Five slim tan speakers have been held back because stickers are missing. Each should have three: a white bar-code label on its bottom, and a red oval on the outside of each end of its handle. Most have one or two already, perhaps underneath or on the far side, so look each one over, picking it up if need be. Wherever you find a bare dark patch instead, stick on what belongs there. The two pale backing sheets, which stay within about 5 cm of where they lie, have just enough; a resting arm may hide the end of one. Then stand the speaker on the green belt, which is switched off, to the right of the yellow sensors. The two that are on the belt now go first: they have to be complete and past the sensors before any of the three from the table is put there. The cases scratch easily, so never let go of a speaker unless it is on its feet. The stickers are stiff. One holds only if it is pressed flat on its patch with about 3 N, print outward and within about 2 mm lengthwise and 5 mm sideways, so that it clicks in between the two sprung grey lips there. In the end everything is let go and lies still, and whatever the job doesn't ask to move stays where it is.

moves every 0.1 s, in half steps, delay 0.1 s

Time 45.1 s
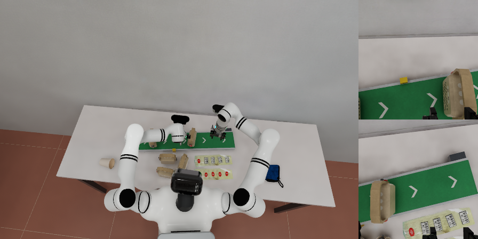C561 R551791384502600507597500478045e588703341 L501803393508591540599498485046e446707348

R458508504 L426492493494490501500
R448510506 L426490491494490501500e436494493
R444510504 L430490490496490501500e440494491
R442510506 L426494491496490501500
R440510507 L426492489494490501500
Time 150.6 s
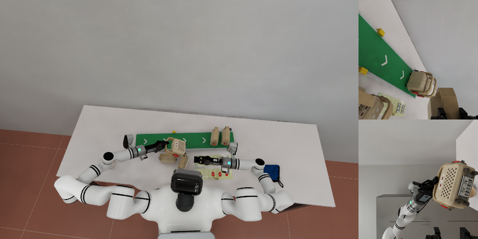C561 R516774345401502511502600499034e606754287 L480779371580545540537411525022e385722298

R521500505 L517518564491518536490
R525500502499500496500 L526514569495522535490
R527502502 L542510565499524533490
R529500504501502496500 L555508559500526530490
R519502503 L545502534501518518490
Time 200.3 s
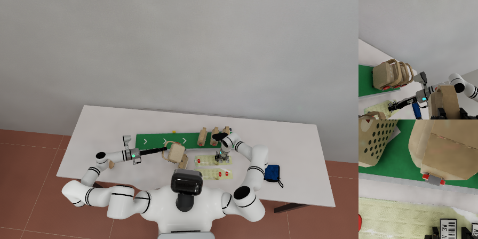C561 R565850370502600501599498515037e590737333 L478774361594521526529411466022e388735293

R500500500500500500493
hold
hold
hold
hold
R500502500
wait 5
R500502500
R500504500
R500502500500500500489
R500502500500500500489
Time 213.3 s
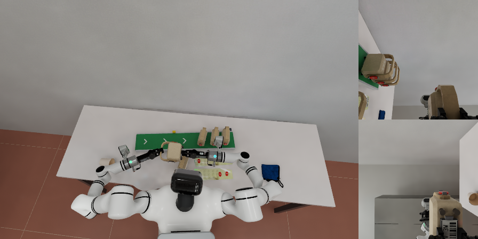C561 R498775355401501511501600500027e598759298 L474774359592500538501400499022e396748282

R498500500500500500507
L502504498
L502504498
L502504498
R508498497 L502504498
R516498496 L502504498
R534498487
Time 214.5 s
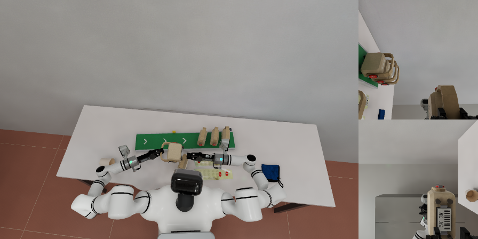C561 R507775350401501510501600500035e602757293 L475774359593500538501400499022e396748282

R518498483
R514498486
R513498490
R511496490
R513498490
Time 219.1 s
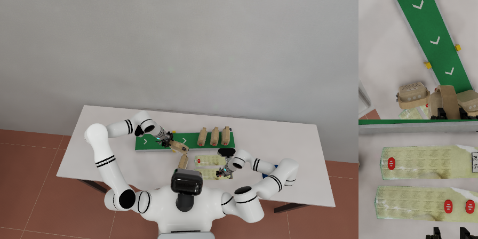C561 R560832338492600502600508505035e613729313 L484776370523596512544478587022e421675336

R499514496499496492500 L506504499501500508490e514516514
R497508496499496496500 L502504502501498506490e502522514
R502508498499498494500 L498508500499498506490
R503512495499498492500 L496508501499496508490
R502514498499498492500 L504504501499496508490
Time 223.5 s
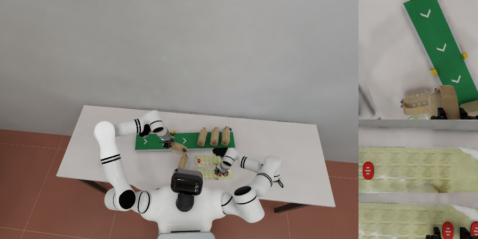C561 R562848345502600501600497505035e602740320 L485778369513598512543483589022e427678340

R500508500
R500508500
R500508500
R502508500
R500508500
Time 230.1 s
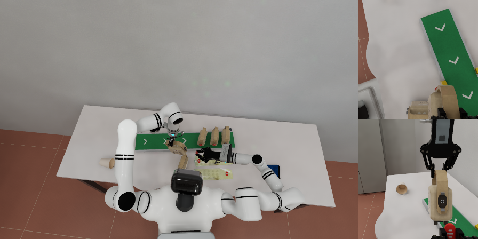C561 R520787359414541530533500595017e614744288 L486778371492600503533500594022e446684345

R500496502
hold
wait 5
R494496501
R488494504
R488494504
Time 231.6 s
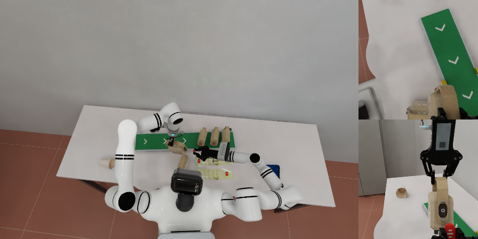C561 R516785361414541530533501594017e613744290 L486778371492600503533500594022e446684345

R490496501
R490496503
R488496504
R490496503
R490496501
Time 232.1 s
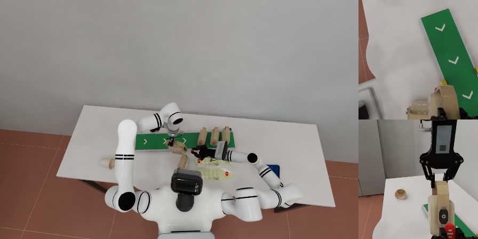C561 R514783362414541530534501594017e613744292 L486778371492600503533500594022e446684345

R488496502
R488496502
R488498504
R486498504
R488498504
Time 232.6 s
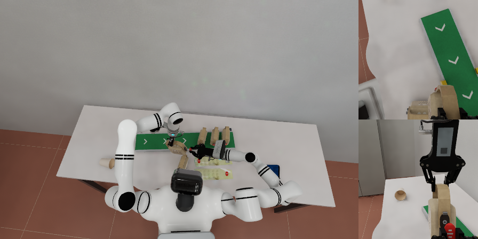C561 R511783362414541530534501594017e613743295 L486778371492600503533500594022e446684345

R486500502
R484502502
R486500502
R488500502
R490504501
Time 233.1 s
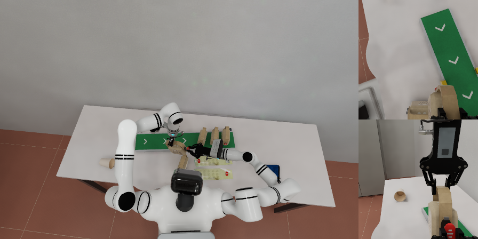C561 R508783363414541530534500594017e612744297 L486778371492600503533500594022e446684345

R490504501
R492504503
R494504503
R494504503
R494504503
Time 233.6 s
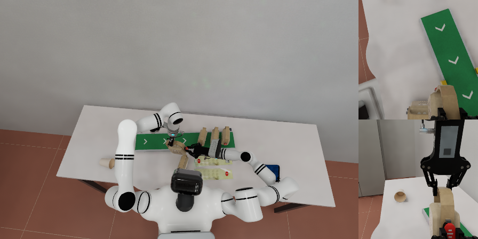C561 R506783364414541530533500594017e611744298 L486778371492600503533500594022e446684345

R496504501
R496504501
R496504503
R496504503
R496504503
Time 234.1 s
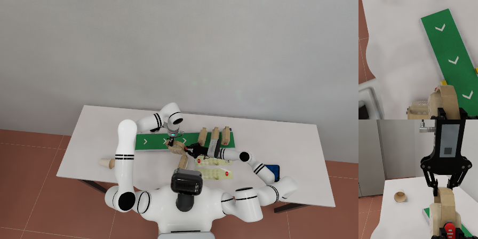C561 R505784364414541530533500594017e611745299 L486778371492600503533500594022e446684345

R494504501
R494504503
R494504501
R496504501
R496504501
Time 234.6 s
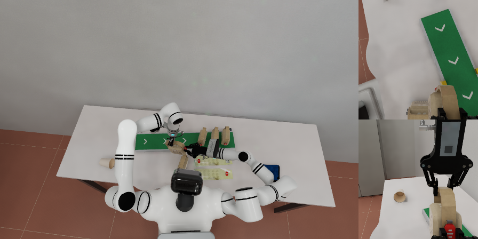C561 R504784365414541530533500594017e610745300 L486778371491600503533500594022e446684345

R496504503
R500500500
R500500500
hold
hold
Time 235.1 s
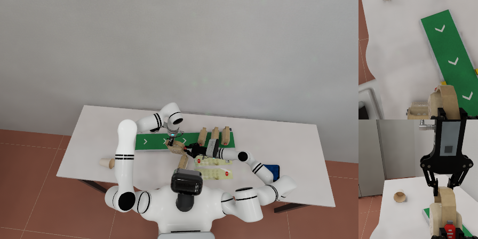C561 R503785365414541530533501594017e610746300 L486778371491600503533500594022e446684345

R500500500500500500490
R500500500500500500514
R500500500500500500511
R500500500500500500508
hold
hold
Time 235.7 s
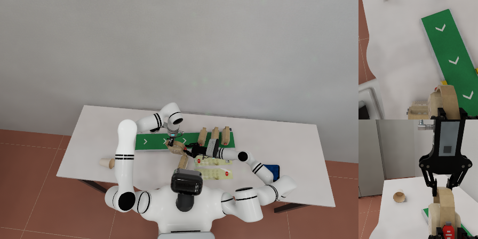C561 R504785365414541530534500594026e610745299 L486778371491600503533500594022e446684345

hold
R507496495
R515494494
R534494487 L496500501
R548498485 L492500501
R541504488 L492500501
R533508491 L494500501
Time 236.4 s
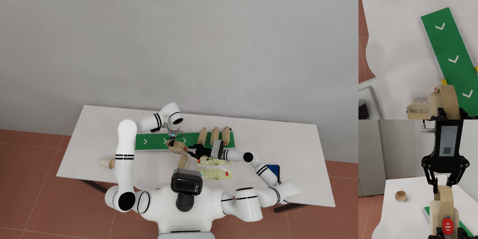C561 R510783362414541530533500594026e612744295 L487778371492600503533500594022e446684345

R531510493
R529512494
R523510495
R520508495
R518506497
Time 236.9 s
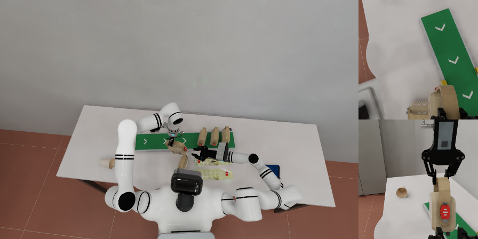C561 R515785360414541530533500594026e613744290 L486778371492600503533500594022e446684345

R516506498
R518506499
R518506497
R512504500
R506502501
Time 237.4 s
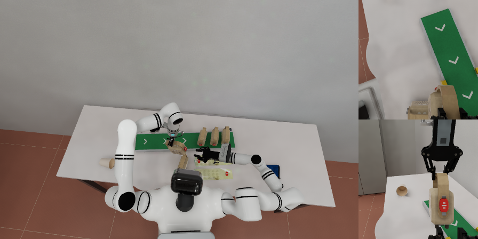C561 R519786359414541530533501594026e613744288 L486778371492600503533500594022e446684345

R505502503
R505502503
R504500501
hold
hold
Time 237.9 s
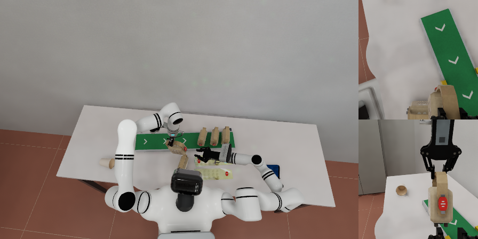C561 R519787359414541530533501594026e613745287 L486778371492600503533500594022e446684345

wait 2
R502500500 L505502503502504500490
R502500500500500502500 L507504507502508500490
R506502499503500504500 L516510514504520499490
R508504497501500506500 L523514517506530497490
R511504494501500508500 L525518519508534497490
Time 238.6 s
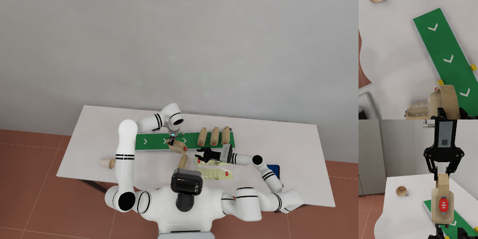C561 R520787359413540530533500594026e613745286 L488779373492599506543498590022e447685345

R513502494501500508500 L525518521508534497490
R517504493501500510500 L527518520508536499490
R519504491504500512500 L529518520510536499490
R521506491502500514500 L529520518510536499490
R521504489502500516500 L525520521508536501490
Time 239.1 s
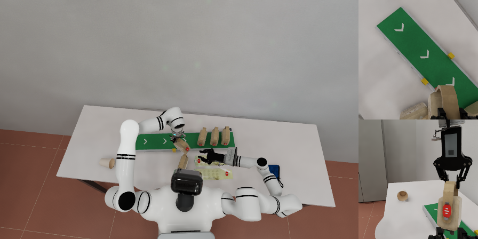C561 R524787357410532531532499595026e610749282 L494783379497599516569490572022e448688346

R523504491504502516500 L525518521508536503490
R523506489504500516500 L527518520510534503490
R521506491502500516500 L527520520510534503490
R519504491502500516500 L527520518510536503490
R517500491504500514500 L527518520510536503490
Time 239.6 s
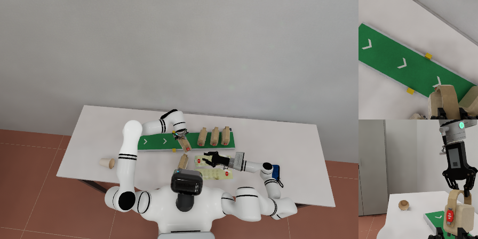C561 R530789354407519531532500595026e606754281 L500787385501597526588487545022e450691347

R517500493504500514500 L527518520511536504490
R514500496504500512500 L527520520513534506490
R510502497501500508500 L527520520513534506490e507528505
R508500497503500506500 L529518518511536506490e505532505
R506500497503500506500 L527520518511534506490
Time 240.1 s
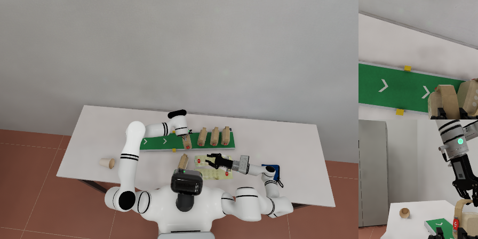C561 R534790352406510531532500595026e604756282 L506791391506593535599489512022e452695347

L527522520513532506490
R500498502 L529522520513532508490
L532534524513532508490
L536544527513534508490
L531550520509522507490e522558497
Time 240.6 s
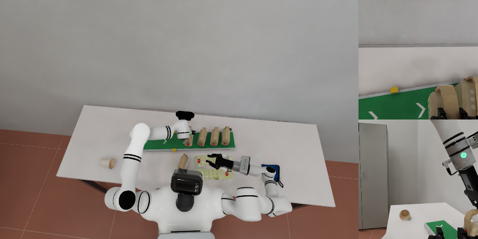C561 R535790352405508531531500595026e603757283 L513799399511589545598498479022e456703347

L524548511502508502490e520558495
L516546502500504500490
L514534502
L515526504500504500490
L510520503
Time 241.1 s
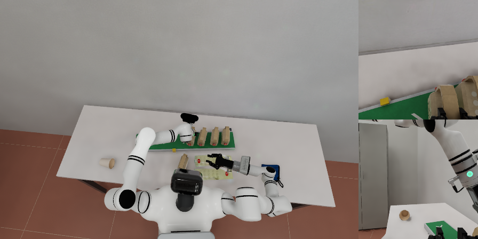C561 R535790352405508531532500595026e603757283 L516807402513588546597500474022e459712346

L508518499
L508516499
L506516501e505526495
L508516501e507526493
L506518499
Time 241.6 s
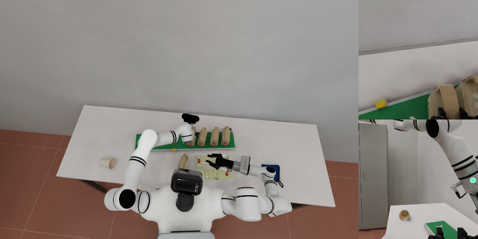C561 R535790352405508531532500595026e603757283 L518810402513588546597500474022e461715346

L506512499
L506504499
L504502497
L504500497
L504500497
L504500499
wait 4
L502504500
L500506500
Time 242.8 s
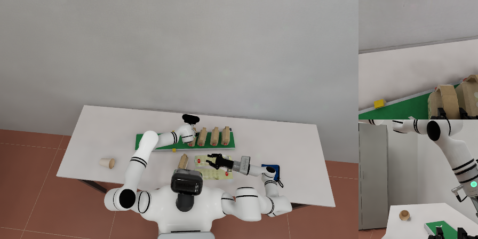C561 R535790352405508531532500595026e603757283 L518813403513588546597500474022e462718345

L500508498
L498510500
L498510500
L498510500
L500500500
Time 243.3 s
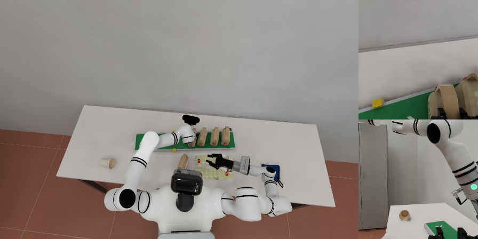C561 R535790352405508531532500595026e603757283 L519814402513588546596499474022e462719345

L500500500
hold
hold
hold
hold
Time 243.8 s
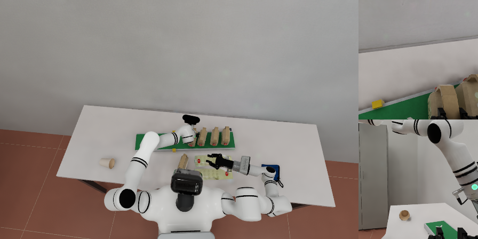C561 R535790352405508531532500595026e603757283 L519814403513588546596499474022e463719344

L500502498
L500504500
L500504500500500500521
L500504498500500500521
L498502498500500500518
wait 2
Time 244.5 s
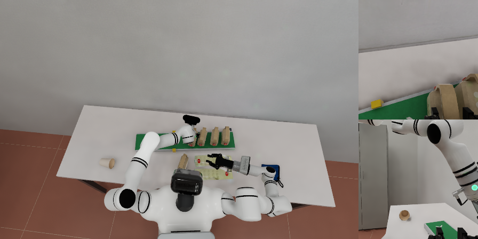C561 R535790352405508531532500595026e603757283 L519814402513588546596499474041e463719344

hold
hold
L497486492
L496472486
L487450466498502500505
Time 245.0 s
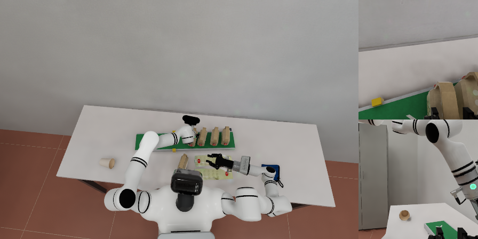C561 R535790352405508531532500595026e603757283 L519813401513588545596499474041e461717345

L478434447494502503505
L472456444489502506500
L470484444487502506500
L470500434483502507500
L481500456488502504500
